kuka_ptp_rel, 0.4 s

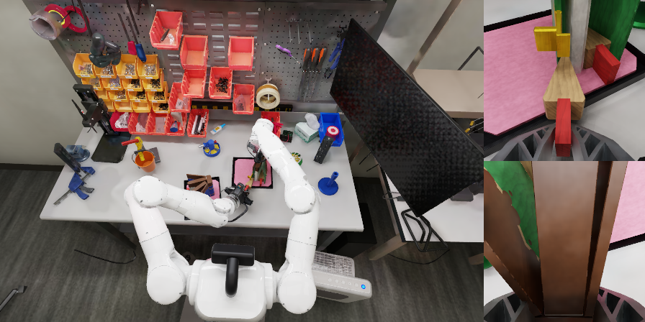R joints 23 -82 -28 -45 8 -39 73, 632 -98 129, 29 -8 -95, 29 96 0, 32. L joints 148 64 -132 -126 -130 -17 43, 465 -20 33, 70 -35 -63, -45 -89 0, 10. Camera -113 -34 1198, 54 3 -84, 7 -100 1

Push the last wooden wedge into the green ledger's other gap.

R: PTP_REL {A1 0.04, A2 0.11, A3 -0.07, A4 -0.16, A5 -0.10, A6 0.15, A7 -0.02}
R: GRIP(0.0)
L: PTP_REL {A1 -0.51, A2 -0.88, A3 0.50, A4 -0.01, A5 0.23, A6 0.60, A7 -0.82}
L: GRIP(0.0)
